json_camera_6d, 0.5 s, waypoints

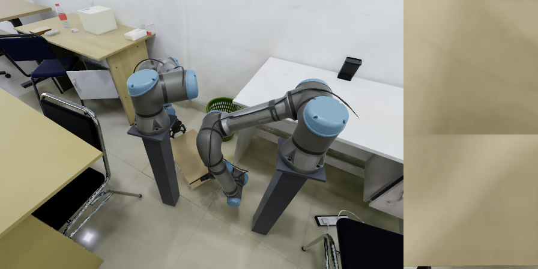R 39 299 1368, -32 34 88, 86 -29 42, 88. L -184 36 1636, 31 89 33, -86 41 -31, 88. Camera 1314, 0 -70 -72
{"right": {"position": [0.039, 0.299, 1.368], "rotation": [-0.403, -0.893, 0.203, 0.858, -0.291, 0.423], "gripper": 0.088}, "left": {"position": [-0.184, 0.036, 1.636], "rotation": [0.406, 0.187, -0.894, -0.860, 0.408, -0.305], "gripper": 0.088}}

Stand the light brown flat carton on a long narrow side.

{"right": {"position": [0.037, 0.305, 1.337], "rotation": [-0.402, -0.890, 0.216, 0.893, -0.329, 0.306], "gripper": 0.088}, "left": {"position": [-0.154, 0.040, 1.618], "rotation": [0.287, 0.212, -0.934, -0.882, 0.439, -0.171], "gripper": 0.088}}
